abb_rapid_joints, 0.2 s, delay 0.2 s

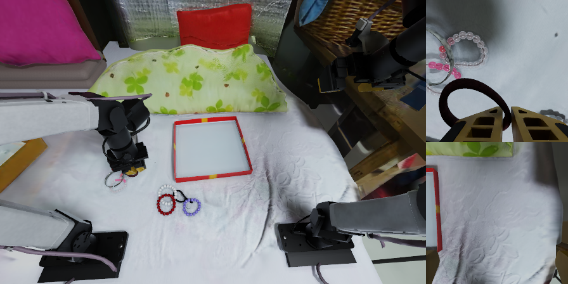R joints -12 77 97 -83 -6 -12, 278 -353 310, 47 0 -88, 1 -100 1, 94. L joints -26 84 51 -59 1 -46, 203 209 64, -3 0 -100, 35 -94 -1, 5. Camera -75 -1 556, 61 -6 -79, -5 -100 3
T_ROB_R: MoveAbsJ [-12.3,76.8,97.2,-82.7,-5.6,-11.6], vmax, fine, tool0;
T_ROB_R: g_MoveTo 94.0;
T_ROB_L: MoveAbsJ [-25.8,84.2,51.3,-58.8,1.2,-45.7], vmax, fine, tool0;
T_ROB_L: g_MoveTo 5.1;

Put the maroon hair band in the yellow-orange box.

T_ROB_L: MoveAbsJ [-25.5,84.1,51.9,-59.1,0.9,-45.5], vmax, fine, tool0;
T_ROB_L: g_MoveTo 0.0;
